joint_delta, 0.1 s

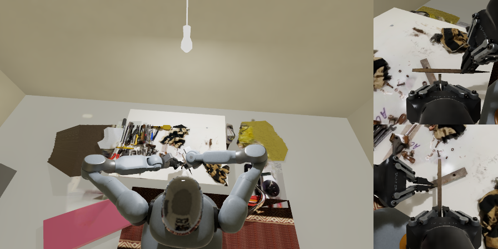R joints 28 63 -82 114 150 -27 62, 376 -7 87, 15 9 -98, 50 -87 -1, 10. L joints -18 -33 88 -118 -74 20 -7, 413 40 64, 34 -58 -74, -87 -50 0, 5. Camera -120 -14 1376, 56 3 -83, 8 -100 1

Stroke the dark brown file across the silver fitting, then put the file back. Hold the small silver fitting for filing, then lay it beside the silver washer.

R508497503504504498502490 L500500500500500500500495
